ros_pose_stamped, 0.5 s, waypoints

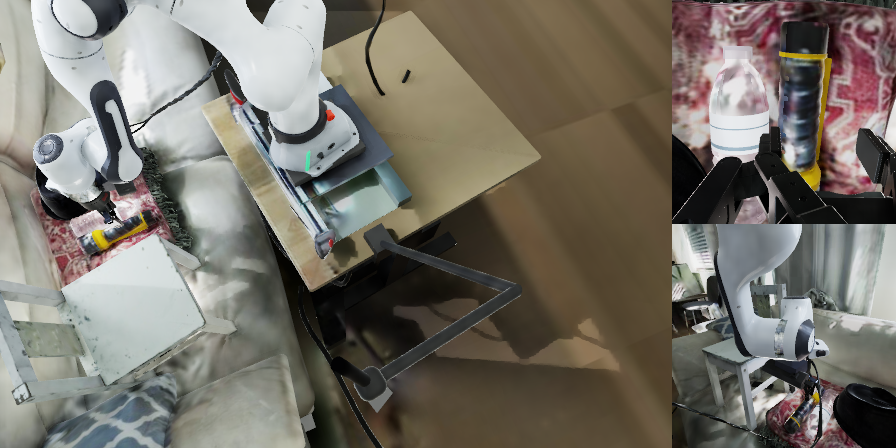R 504 -188 163, 0 0 -100, 2 100 0, 56. Camera 243 591 1358, -20 -34 -92, -86 51 0
pose: {position: {x: 0.5043, y: -0.1877, z: 0.1627}, orientation: {x: -0.008, y: -1.000, z: -0.001, w: 0.001}}
gripper: {position: 0.0562}

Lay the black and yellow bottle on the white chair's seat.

pose: {position: {x: 0.5093, y: -0.1872, z: 0.0714}, orientation: {x: -0.011, y: -1.000, z: -0.002, w: 0.002}}
gripper: {position: 0.0563}
